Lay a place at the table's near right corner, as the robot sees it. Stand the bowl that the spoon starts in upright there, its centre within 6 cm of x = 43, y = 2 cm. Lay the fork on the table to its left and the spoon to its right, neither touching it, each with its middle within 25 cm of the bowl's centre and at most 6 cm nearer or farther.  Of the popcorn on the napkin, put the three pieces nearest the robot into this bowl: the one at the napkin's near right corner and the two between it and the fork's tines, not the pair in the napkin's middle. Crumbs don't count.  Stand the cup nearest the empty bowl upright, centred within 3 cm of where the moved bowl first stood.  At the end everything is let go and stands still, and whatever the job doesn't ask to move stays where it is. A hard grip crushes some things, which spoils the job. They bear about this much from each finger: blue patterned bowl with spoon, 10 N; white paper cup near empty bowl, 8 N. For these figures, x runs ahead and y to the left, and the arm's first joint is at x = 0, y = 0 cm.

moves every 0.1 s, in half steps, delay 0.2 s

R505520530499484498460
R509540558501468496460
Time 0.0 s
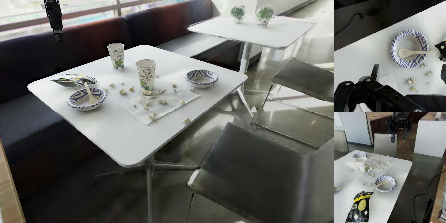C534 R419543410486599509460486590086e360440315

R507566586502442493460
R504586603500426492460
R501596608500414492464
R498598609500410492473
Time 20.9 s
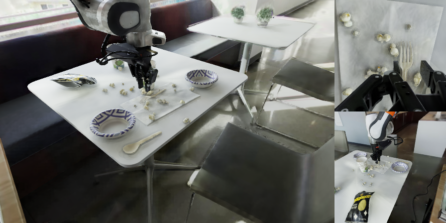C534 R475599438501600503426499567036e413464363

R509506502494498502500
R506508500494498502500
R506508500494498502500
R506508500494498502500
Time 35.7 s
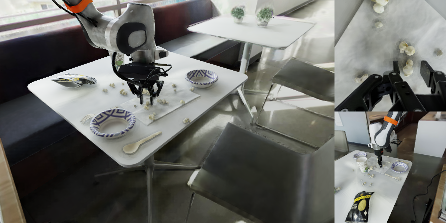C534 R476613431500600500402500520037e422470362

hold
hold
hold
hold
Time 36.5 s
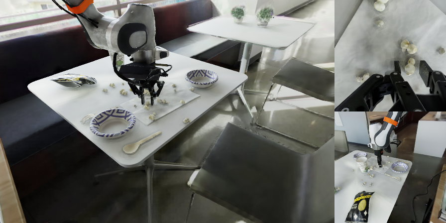C534 R477613431500600500402500520024e422471362

R498500499500500500494
hold
hold
hold
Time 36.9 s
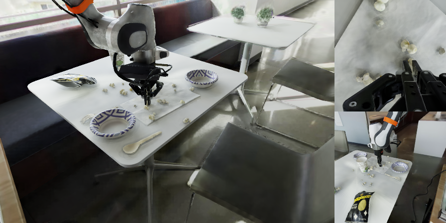C534 R477613431500600500402500520008e421470362

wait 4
R499482498
R499466498
R499434498
R497406497
R492418494
R487438491
R482466489
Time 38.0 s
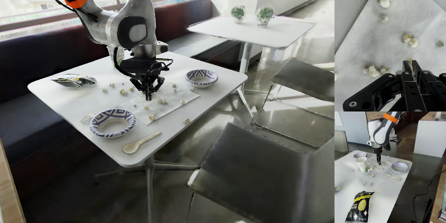C534 R479605432502600500402502520008e420468361

R480486489500500506500
R481494491500500508500
R483492493500500506500
R488490493500500506500
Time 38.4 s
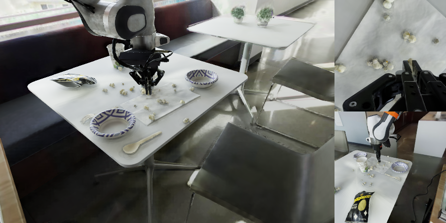C534 R478602431502600500402502520008e418465359

R493488496
R495490497
R499494498
hold
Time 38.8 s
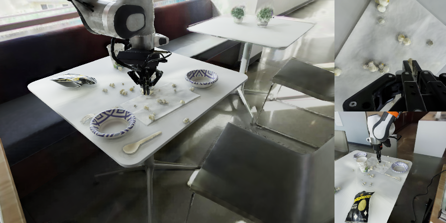C534 R477601431500600500402500521008e418464359

hold
hold
hold
hold
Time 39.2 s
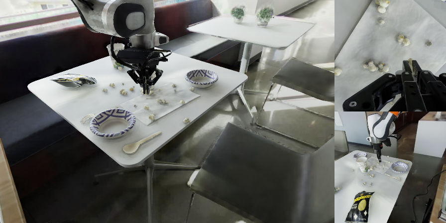C534 R477601431500600500402500520008e417463358

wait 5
R472488469
R440474434
R410462396
R391448368
R389456360
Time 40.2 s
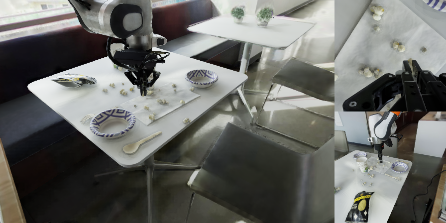C534 R471600425498600499402498520008e414460355

R393466361503500495500
R421514392503500495500
R450556425505500494500
R478578463505500494500
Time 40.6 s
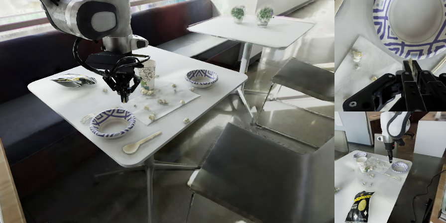C534 R456597407498600498402498520008e405451347

R500586485
R507572496
R506556498
R502538499
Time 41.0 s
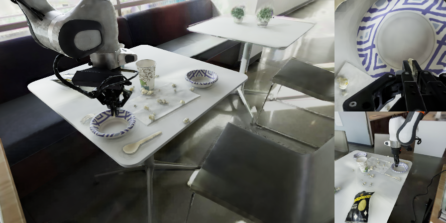C534 R452607401498600500402498519008e406451347

R502524499
R505514503500502494519
R505508503500502494519
R507506504500502494516
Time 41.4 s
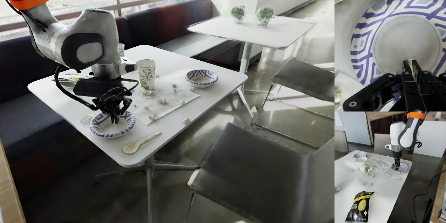C534 R451611400497600500402497519011e409453349

R507504504501502496507
R507504504501502496500
R507504504501502496500
R507504502
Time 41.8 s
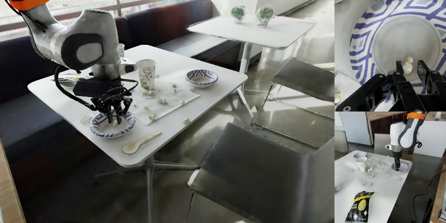C534 R451611400498600500402498519028e409454349

R505506503
R502504501
hold
hold
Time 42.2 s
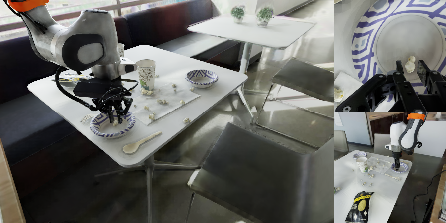C534 R452612400499600500402499520028e409454349

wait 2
R494470495
R491440490
R500422500500502500509
R507412508500502500509
R515430516499530502507
